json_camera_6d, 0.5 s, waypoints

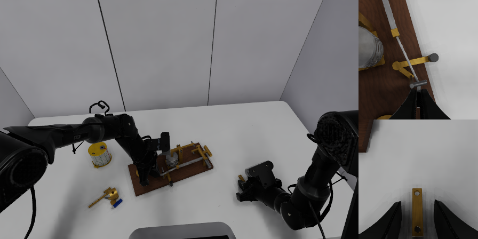R 220 205 681, -25 -3 97, 94 -24 23, 32. L -74 171 659, 36 70 61, 6 64 -77, 3. Camera 635, -1 -73 -69
{"right": {"position": [0.220, 0.205, 0.681], "rotation": [-0.223, -0.971, -0.084, 0.943, -0.237, 0.233], "gripper": 0.032}, "left": {"position": [-0.074, 0.171, 0.659], "rotation": [0.930, -0.314, -0.190, 0.059, 0.638, -0.768], "gripper": 0.003}}

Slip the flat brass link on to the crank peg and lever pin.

{"right": {"position": [0.219, 0.206, 0.685], "rotation": [-0.224, -0.971, -0.086, 0.943, -0.238, 0.234], "gripper": 0.029}, "left": {"position": [-0.074, 0.171, 0.659], "rotation": [0.930, -0.313, -0.191, 0.058, 0.639, -0.767], "gripper": 0.000}}
